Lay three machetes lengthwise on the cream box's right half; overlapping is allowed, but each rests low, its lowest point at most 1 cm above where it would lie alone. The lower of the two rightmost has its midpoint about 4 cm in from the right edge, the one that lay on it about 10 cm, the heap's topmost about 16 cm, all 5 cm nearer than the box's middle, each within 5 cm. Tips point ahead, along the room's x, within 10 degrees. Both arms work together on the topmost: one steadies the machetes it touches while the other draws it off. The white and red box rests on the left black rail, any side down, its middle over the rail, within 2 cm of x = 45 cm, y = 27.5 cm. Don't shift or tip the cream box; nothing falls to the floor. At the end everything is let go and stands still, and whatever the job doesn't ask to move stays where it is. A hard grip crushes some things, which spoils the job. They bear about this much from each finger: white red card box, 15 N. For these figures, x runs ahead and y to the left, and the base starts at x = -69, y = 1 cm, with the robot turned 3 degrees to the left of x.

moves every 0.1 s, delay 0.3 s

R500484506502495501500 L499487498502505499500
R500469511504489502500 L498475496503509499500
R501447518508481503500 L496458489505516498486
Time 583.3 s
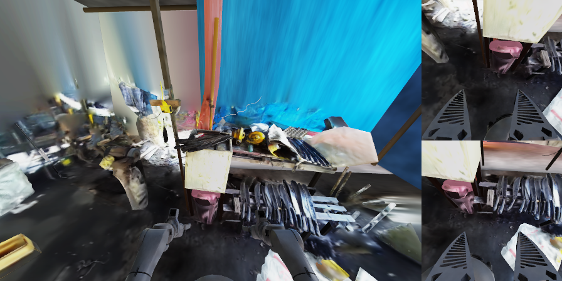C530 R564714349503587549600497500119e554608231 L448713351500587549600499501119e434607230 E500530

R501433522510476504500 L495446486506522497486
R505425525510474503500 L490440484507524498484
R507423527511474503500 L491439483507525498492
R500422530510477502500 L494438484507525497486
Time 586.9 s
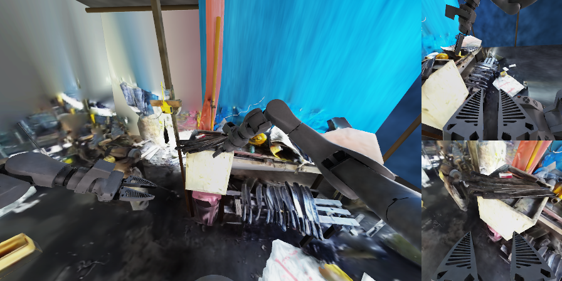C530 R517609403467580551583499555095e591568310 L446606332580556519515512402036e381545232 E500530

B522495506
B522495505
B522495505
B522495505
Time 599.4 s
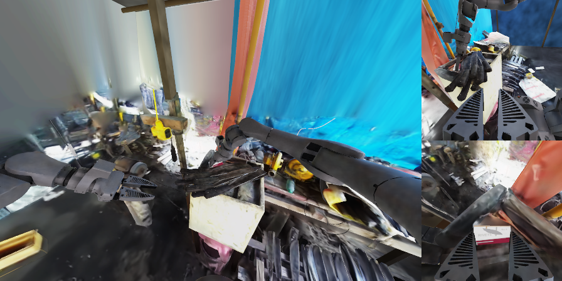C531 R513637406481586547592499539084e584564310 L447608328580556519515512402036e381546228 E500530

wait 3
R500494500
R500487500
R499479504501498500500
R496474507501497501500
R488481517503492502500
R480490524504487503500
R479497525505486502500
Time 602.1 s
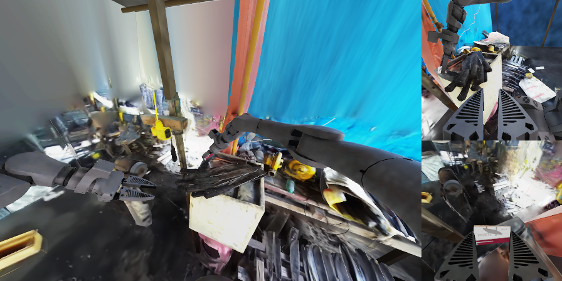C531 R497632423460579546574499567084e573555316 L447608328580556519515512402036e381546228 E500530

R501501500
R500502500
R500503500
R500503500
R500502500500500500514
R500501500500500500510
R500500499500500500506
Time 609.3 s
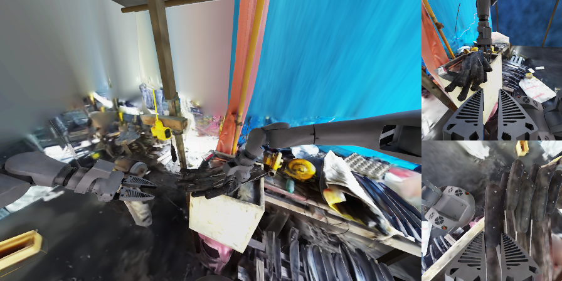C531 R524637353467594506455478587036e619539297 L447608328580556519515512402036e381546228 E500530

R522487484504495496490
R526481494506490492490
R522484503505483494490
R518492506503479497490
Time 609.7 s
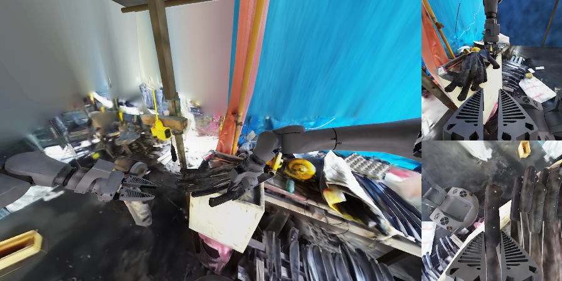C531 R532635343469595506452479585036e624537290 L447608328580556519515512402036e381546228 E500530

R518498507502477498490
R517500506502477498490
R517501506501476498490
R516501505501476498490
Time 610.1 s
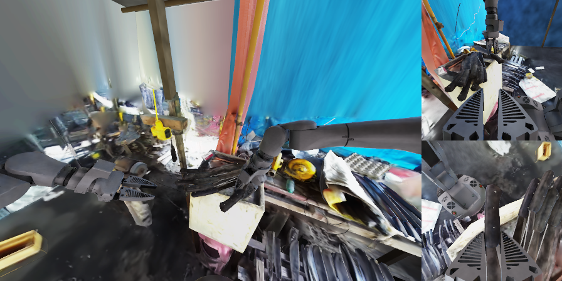C531 R540632344474597504430479568036e626535288 L447608328580556519515512402036e381546228 E500530

R516503504500477499490
R515504504500477499490
R509508504499485500490
R501510502498494501490
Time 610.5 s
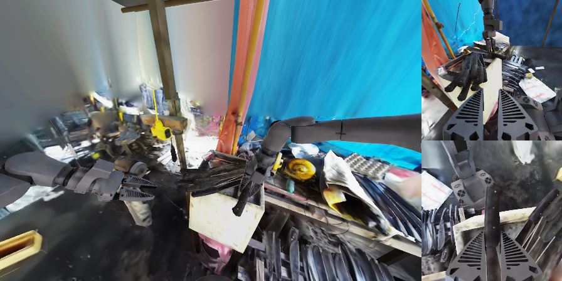C531 R548633345477597497411481541036e625535290 L447608328580556519515512402036e381546228 E500530

R497509501
R496506501e496495505
R496502501e497494503
R497496504
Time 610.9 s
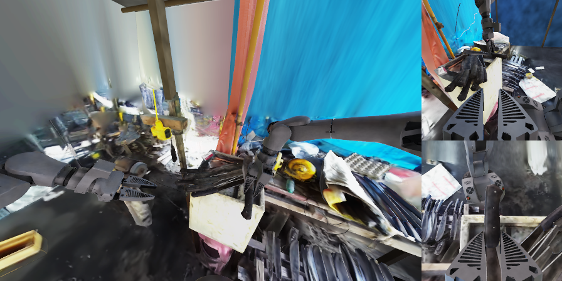C531 R551637346479597492406482529036e622536293 L447608328580556519515512402036e381546228 E500530

R496496503
R496496503
R496496503
R497497502
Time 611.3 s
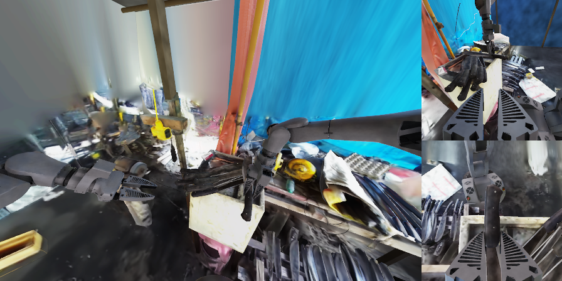C531 R551638346479597492406482529036e622535294 L447608328580556519515512402036e381546228 E500530

R498498501
R498499500
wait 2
L503502500497496495500
R499501500 L506505500494492490500
R500502500 L511509499489486484500
R500504500 L513511499485483480500e502504486
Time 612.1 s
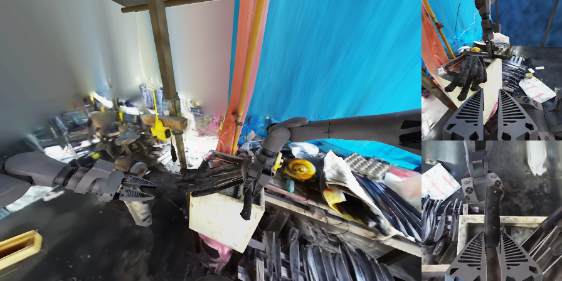C531 R550638346478597492406481529036e622535294 L447608328581555520516510402036e382547227 E500530

R501504500500500500504 L515512497484481478500e502504485
R502503500 L514516496483482479500
R503502500500500499514e498493502 L515516495483482479500
R503502500500500499508e498493503 L514513498484481479500
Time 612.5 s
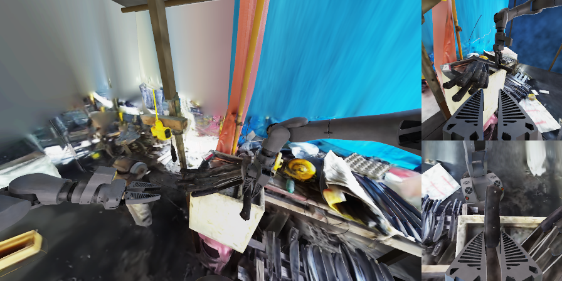C531 R549638346477597492406480529036e621534294 L452610329588537531537487408036e383551222 E500530

R502494502500500499509 L515512497484481478500
R502490500 L515512497485481478500
R501483500500501500500 L514512498485481478500
R499480500499502500500 L514512498484482478500
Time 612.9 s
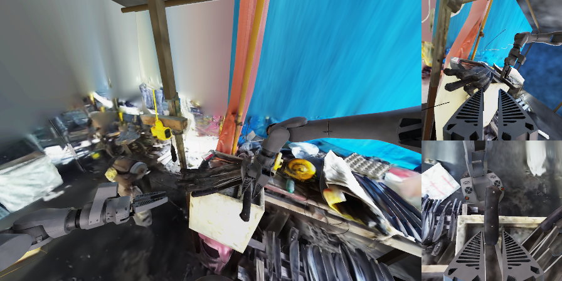C531 R549638346477597492406481529044e621533294 L458616329586519547550454426036e386557213 E500530

R490483501498509499500 L514511498484482478500
R483488502497515498500 L514511498485481478500
R476493501496518498500e490483510 L514512498485481478500
R474496502495521497500e487483513 L513511499485481478500
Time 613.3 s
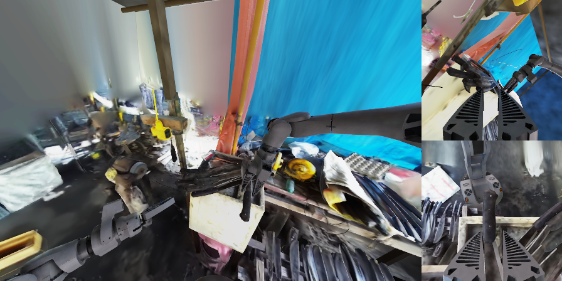C531 R547631346477597491408481535046e621530295 L464620329575506566547426452036e394565202 E500530

R474497504495522497500 L512510500485481479500
R474497502495522497500 L512510501485481479500e544517466
R473498502495521497500 L514512503485481478500e549519470
R473498502495521497500 L518514506485481478500
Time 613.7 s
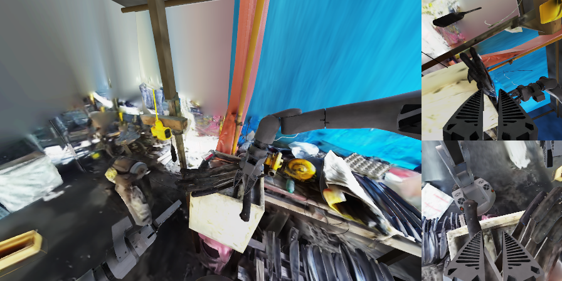C531 R536628346476597491422486560046e617526299 L470626328557502582530407481036e406573190 E500530

R476500502495520498500 L517514513490486485500
R480501500495518498500 L516512519494490491500
R484502500496514497500 L513510521498495496500
R488502502497512497500 L512508519
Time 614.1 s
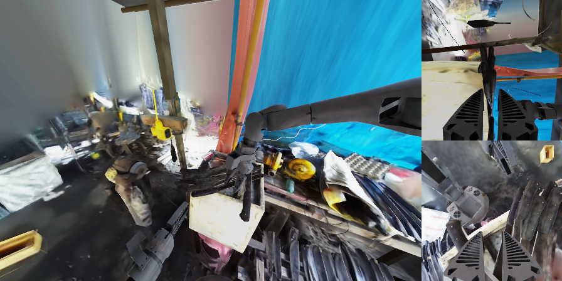C531 R524626347474596491443493582046e611524304 L478632330538506592505400504036e422580183 E500530

R492503502498509498500 L508506515
R495503501499507498500 L506503511
R499503501500504499500 L503502506
R502503500 L501501503
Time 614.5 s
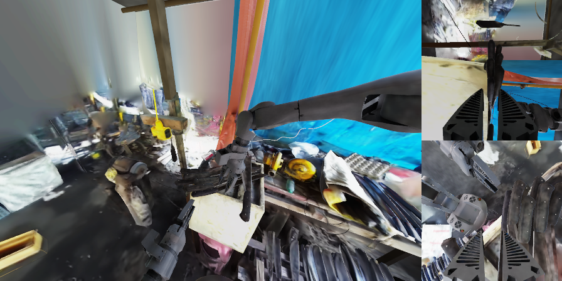C531 R517625347474596490457498590046e606523308 L483636336534507594501400507036e428587185 E500530

R503503500
R503503500
R503503500
R503503500
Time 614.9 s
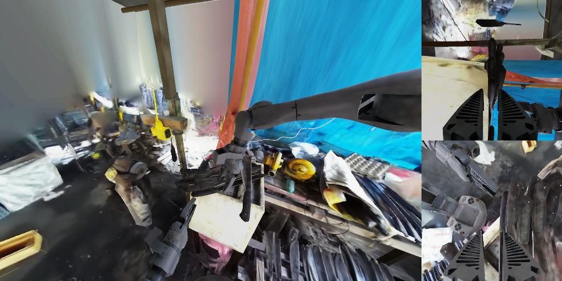C531 R516625347474596491460498592046e605523309 L483637338534506594501400506036e429589186 E500530

R503502500
R503502499
R502501500
hold
hold
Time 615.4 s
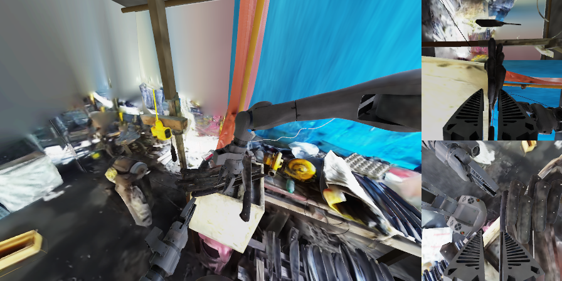C531 R517626347475596491460498592046e605523309 L484637338534506594502400506036e429589186 E500530

hold
L502500506
L504500511
L505499516
L505500519
L505500519
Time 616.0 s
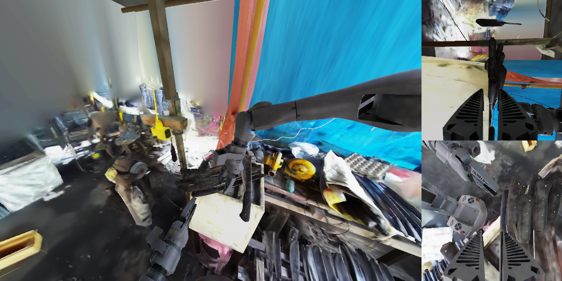C531 R517626347475596491461498592046e605523308 L484637340534507594502400507036e430590188 E500530

L505499518
L503499512500500499490
L500499508500500499490
L499499505500500499484
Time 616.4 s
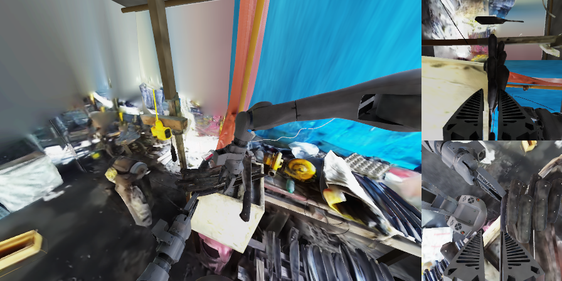C531 R517626347475596491461498592046e605523308 L486637347534507594502400507036e431594192 E500530

L499500503500500500490
L498501502500500500486
L498501501500500500487
L498500501500500500487
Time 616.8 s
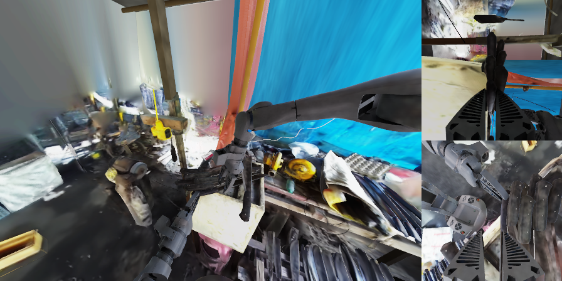C531 R517626347475596491460498592046e605523308 L487637349534506594501400506022e432596194 E500530

L498500501
L498500501
L500500498
L502500495500498500490
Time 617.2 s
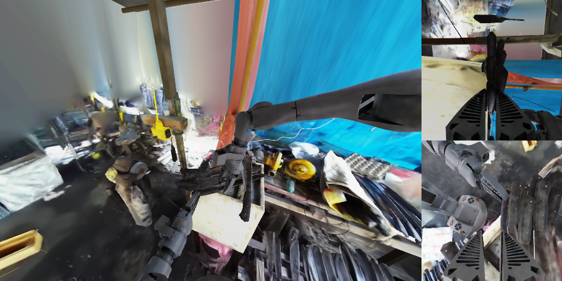C531 R517626347475596491461498592046e605523308 L487637349535506594502400506022e432595194 E500530

L505500490500497500490e513497489
L508501486500497499490
L509501484499497499490
L510501484499497499490
L508502486499497500490
L507502488500497500490
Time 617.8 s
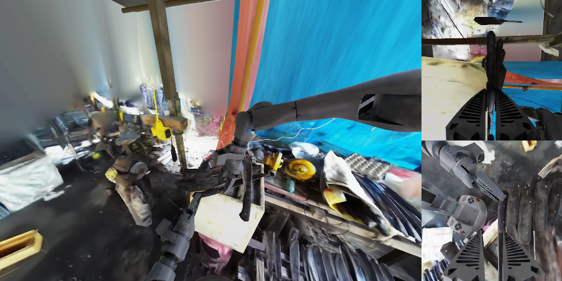C531 R517626347475596491461498592046e605523308 L490637345531506595501400506022e436595190 E500530

L505502490
L503503492
L502502495
L502502497
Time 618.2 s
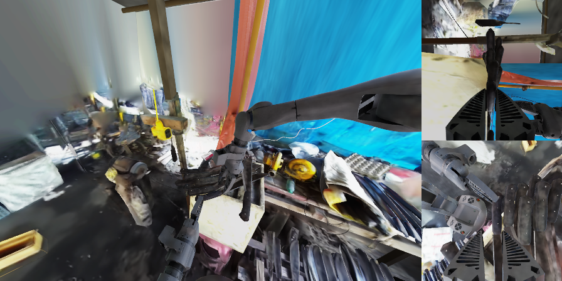C531 R517626347475596491461498592046e605523308 L492636341527506596501400505022e440593187 E500530

L501502498
L501502498
L501502498
L501502498
L501502498
L501502498
L501502499499500500504
L501502499
L501502499
L501502499
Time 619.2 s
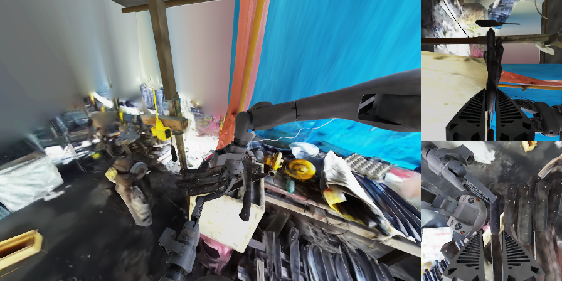C531 R517626347475596491461498592046e605523308 L492637340527506596501400505022e441593186 E500530

L501502499
R499502500 L501502499499500500514
R499503500 L501502499499500500512
R496512500499500499500 L498501489500500500513
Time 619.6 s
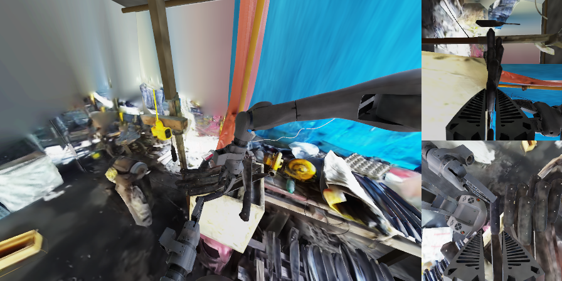C531 R517626347475596491461498592046e604523309 L492637340526506596501400506022e441592186 E500530

R494521499 L495498479500500500506
R493525497 L489506474
R494525496499499499500 L484514475
R496523497 L480530483
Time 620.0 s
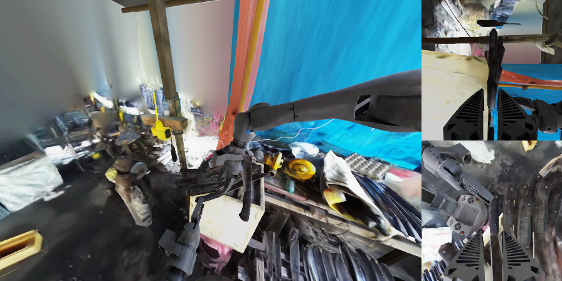C531 R515629348475596491461498592046e603525310 L492637336527506596501400506037e440591184 E500530

R496521497 L478541491
R497515497500499500495 L479542497
R497510498500499500495 L480539500
R498505501500500500481 L484531501
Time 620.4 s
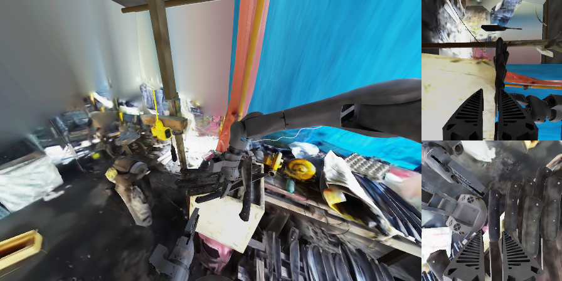C531 R513637347476597490460499592046e600528311 L485648328526507596502400507037e437589183 E500530

R498503502500500500485 L487524502
R498502501499499500483 L491513502
R498501501499499501486 L494506503
R498501502500500501482e500507500 L496501503
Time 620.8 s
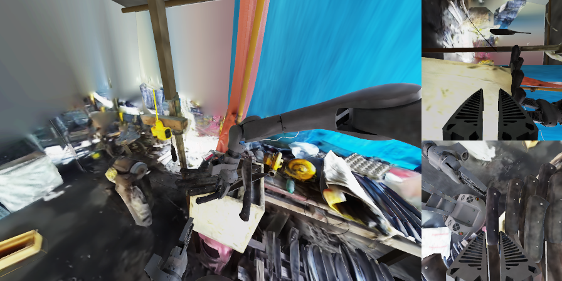C531 R513639348476597491460499592030e599530312 L479661327527507596502400507037e435593188 E500530

R498502501500500500482 L497499503
R499502499500500500482 L498498502
R500501499 L498498502
R500501499 L498499501
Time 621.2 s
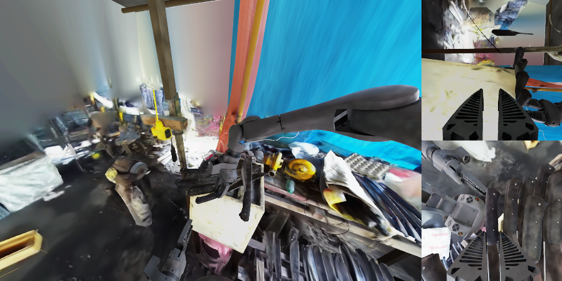C531 R512639349476597491460499592029e599531312 L478663327527507596502400507037e435594190 E500530

R500501499
R500501498
R500501499
R500501499
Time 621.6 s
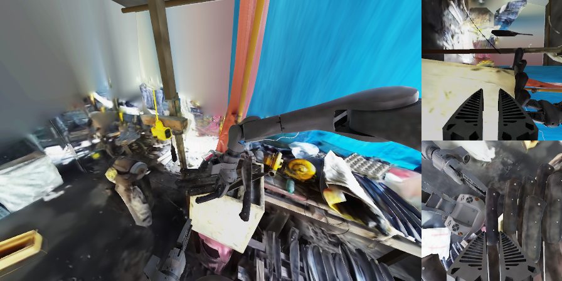C531 R512639349476597491460499592029e599531312 L478663328527507596501400507037e435594190 E500530

hold
R499499498
R498497498499500501490
R491496493499499501490
R483495489499498502490
R475495484499498502490
R473496484499498501490
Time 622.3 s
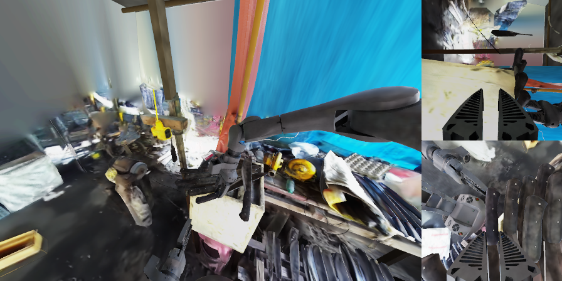C531 R512639348476597490460499592029e598531312 L478663328527507596501400507037e435594190 E500530

R468496479499497501490
R465495475499496502490
R463494472499496502490
R462492471499497502490
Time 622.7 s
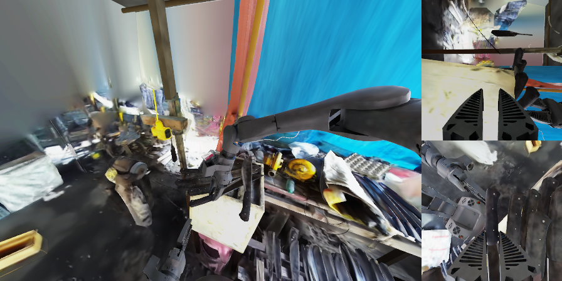C531 R502638342475596489457499590029e594531314 L478663328527507596501400507037e435594190 E500530

R462491470498497503490e481509506
R462490470498497503490e481511505
R462490470498497503490
R462489469497498503490
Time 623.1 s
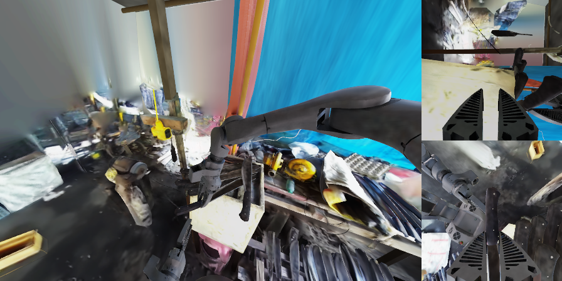C531 R488634331472595486453499588029e587532317 L478663328527507596501400507037e435594190 E500530

R462488471497498504490
R463488473498499504490
R468489477498499503490
R472490478498499502490
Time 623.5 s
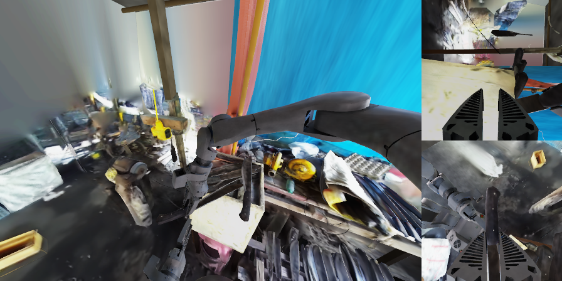C531 R473630320468593483451500587029e579535318 L478663328527507596501400507037e435594190 E500530

R479493485
R484494489499499502490e490508500
R491496494e496507500
R497499497
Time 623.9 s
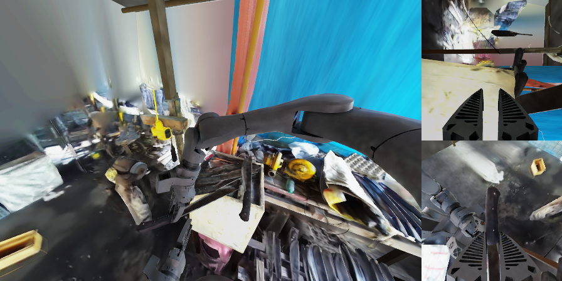C531 R463627312466592481450500587029e572536319 L478663328527507596501400507037e435594190 E500530

R499499498
R499499499
hold
R499499499
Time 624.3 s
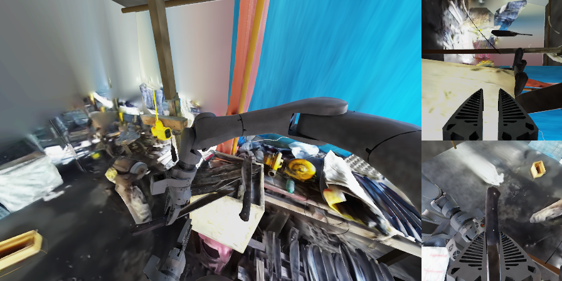C531 R461626311465591480450499586029e568536319 L478663328527507596501400507037e435594190 E500530

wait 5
R500496500503500495490
R500493500506499491490
R514489503508496488490
R530489507509493487490
R552494515507491492490
R564497519503489497490
R571498520501489499490
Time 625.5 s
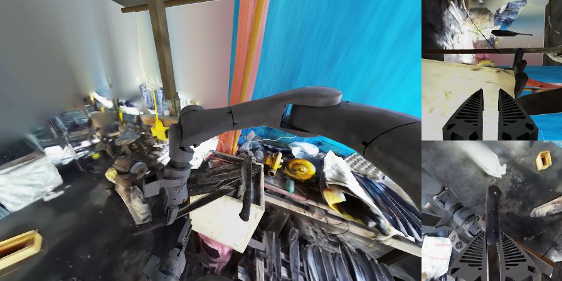C531 R466623311479597487445499584029e566530319 L478663328527507596501400507037e435594190 E500530

R570497520501489500490
R570497519500489500490e567496480
R569497519500489501490e564499475
R570500517500489501490
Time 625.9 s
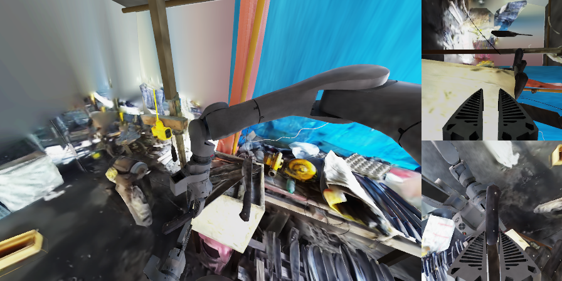C531 R493623317485598487432499573029e584522316 L478663328527507596501400507037e435594190 E500530

R569500516500489500490
R566501516500490500490
R565504516500490501490
R564506516500490501490
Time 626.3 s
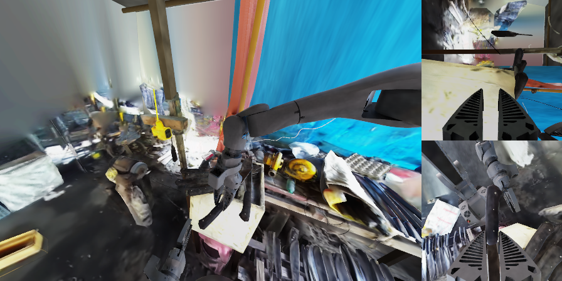C531 R520623324488598485420499560029e607522306 L478663328527507596501400507037e435594190 E500530

R564508515500491501490e525500473
R563509514500491501490e519498477
R560505517501490501490
R541510512500493501490
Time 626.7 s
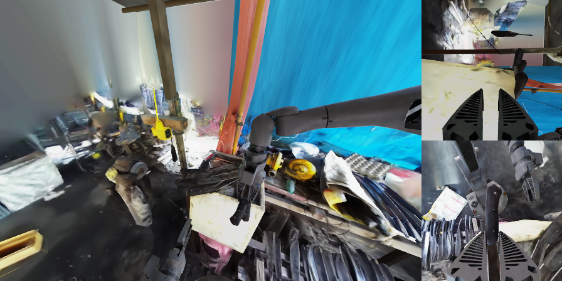C531 R546627329490598483412500547029e620524296 L478663328526507596501400507037e435594190 E500530

R524517504498497501490
R508521499497499501490e495497506
R502521498e493493509
R498512501
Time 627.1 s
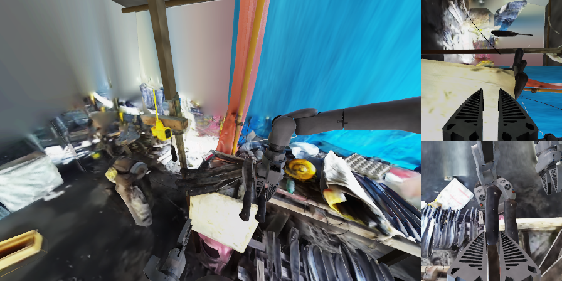C531 R563630335491598483407498538029e624525291 L478663328527507596501400507037e435594190 E500530

R498508501499500501490
R500506499
R500503498e498495503
R499501498e498494502
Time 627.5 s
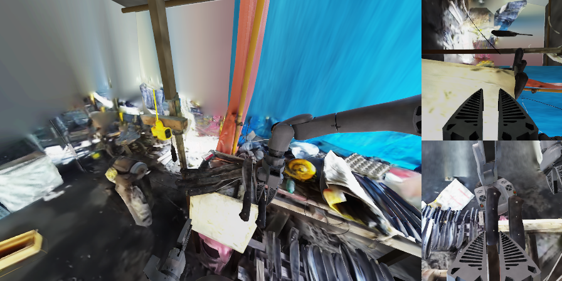C531 R564636335491598481407499537029e622524293 L478663328526507596501400507037e435594190 E500530

hold
R498499500
hold
hold
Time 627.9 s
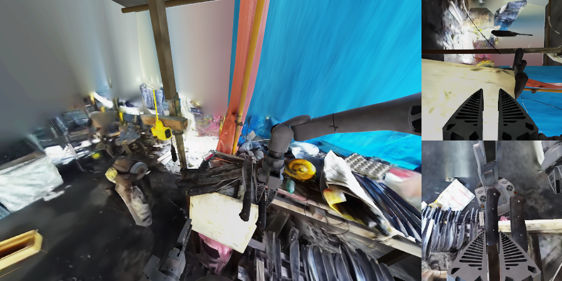C531 R564637335491598480407499537029e621524294 L478663328526507596501400507037e435594190 E500530

hold
hold
hold
R500502500 L500497501500501500500
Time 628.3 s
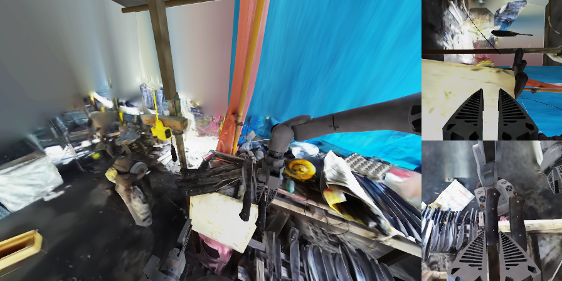C531 R564637334490597480407499538029e621523294 L478663328526507596501400507037e434594190 E500530

R500503500 L499495502
R500504499 L498491503500502500500
R501506499e497493503 L498489503500504499500
R502505499500500499514e496491504 L497485505500505500500
R501500502501500499511 L497483505500505500500
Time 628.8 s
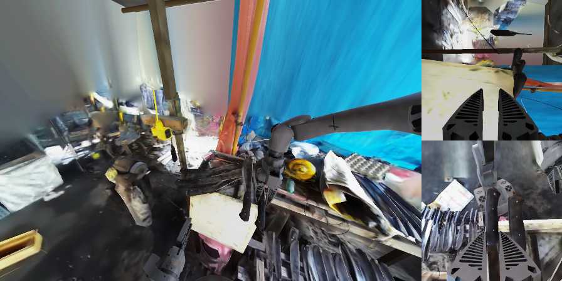C531 R563637335490597480407498538029e621523294 L477661329528506596501400506037e433593190 E500530

R499491502501500500518 L497481505500506500500
R501486500500500500510 L497481505499506500500
R498479503499502500506 L498480506499506500500
R493476506499503500500e494481503 L499480505500506500500
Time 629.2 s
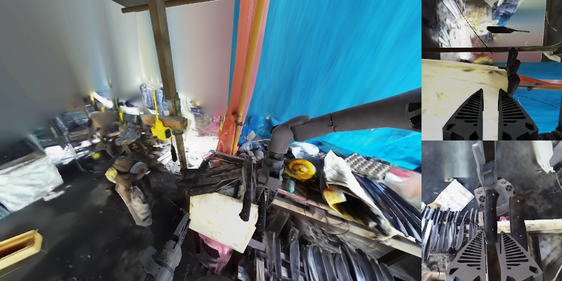C531 R563637334490598480407498538042e620520295 L476654331535506594501400505037e427591190 E500530

R477478521500510500500e484480514 L499481505500506500500
R464481533500516499500 L498481506500506500500
R457485539500520499500 L500484506500505500500
R457488537499520499500 L502487506499504501500
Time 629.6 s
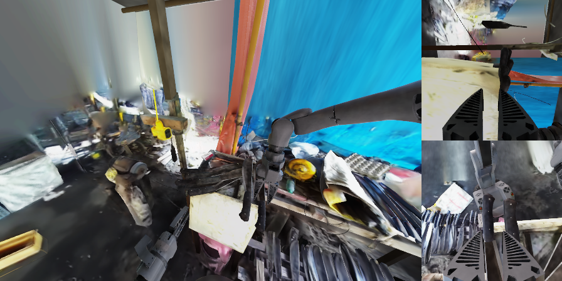C531 R559629337487597479411498545046e617516297 L474645334542506591502400505037e420587191 E500530

R457491536498522499500 L502489506499503500505
R455493537498523499500 L503490506500502500505e501501501
R456499537499526499500 L504492507e504503500
R456502537499528499500 L505493508
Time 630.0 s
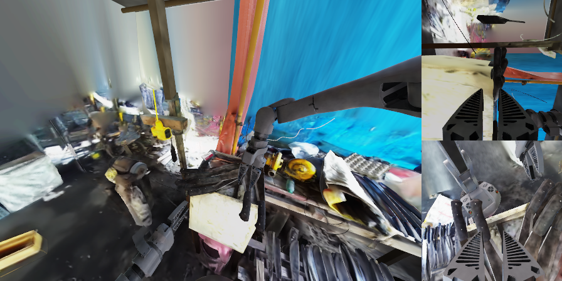C531 R540622352480597483428498569046e607513305 L474640337546506588502400506039e416586192 E500530

R459507535500527499500 L504494507
R462511531500524499500 L503495506
R476517516499515499500 L503495505
R487522504499506499500 L503496505
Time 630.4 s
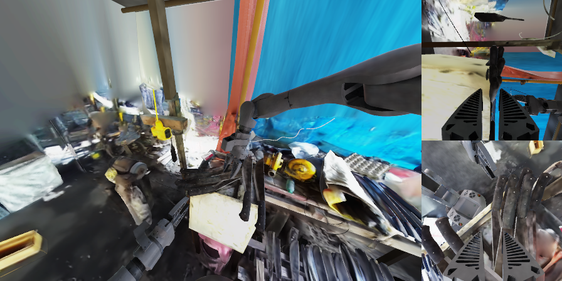C531 R521621368475596491458498591046e595515312 L475637339547506588502400506041e416586193 E500530

R494519499 L502497504
R495514498 L502497503
R497507498 L501498502
R498503499
